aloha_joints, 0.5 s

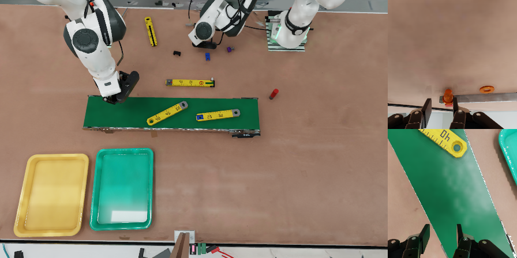R joints 56 1 -27 -135 -1 136 -34, 436 -278 162, 0 0 -100, 90 -43 0, 43. L joints -60 24 -17 -135 -47 128 -30, -57 97 29, -70 10 -70, -12 -99 -2, 35. Camera 865 19 1036, -32 1 -95, -1 100 1
[-1.051, 0.418, -0.294, -2.356, -0.827, 2.242, -0.528, 0.39, 0.978, 0.016, -0.464, -2.351, -0.022, 2.367, -0.598, 0.48]

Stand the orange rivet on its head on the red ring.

[-1.063, 0.460, -0.295, -2.335, -0.866, 2.261, -0.492, 0.39, 0.978, 0.016, -0.464, -2.351, -0.022, 2.367, -0.598, 0.48]
